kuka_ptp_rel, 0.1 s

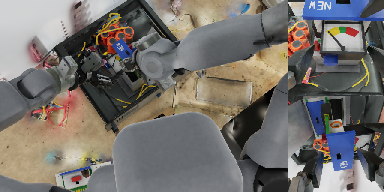R joints -116 -66 81 120 -25 11 -44, 440 3 250, 43 18 -88, -44 90 -3, 55. L joints 132 32 -73 -116 -76 4 8, 441 62 204, 34 -70 -63, -90 -43 -1, 78. Camera 4 45 1293, 28 -5 -96, -19 -98 0

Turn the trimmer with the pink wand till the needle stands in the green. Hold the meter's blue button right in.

R: PTP_REL {A1 0.52, A2 2.29, A3 -1.11, A4 0.45, A5 -0.33, A6 0.32, A7 0.16}
R: GRIP(56.2)
L: PTP_REL {A1 -0.66, A2 -1.62, A3 0.79, A4 -0.32, A5 1.14, A6 -0.05, A7 1.00}
L: GRIP(79.5)
